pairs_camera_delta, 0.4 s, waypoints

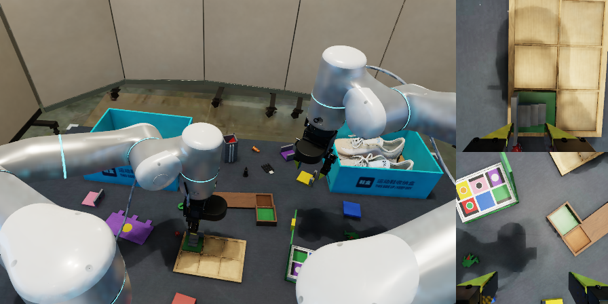R 251 55 963, -4 75 66, -79 -43 44, 69. L -107 238 980, -8 74 67, -15 65 -74, 30. Camera 911, 4 -75 -66

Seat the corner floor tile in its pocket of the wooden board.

R: grip=+1 | L: position x=+11 y=+46 z=-88 rotation rx=+2.5 ry=-4.3 rz=+11.0 grip=+37
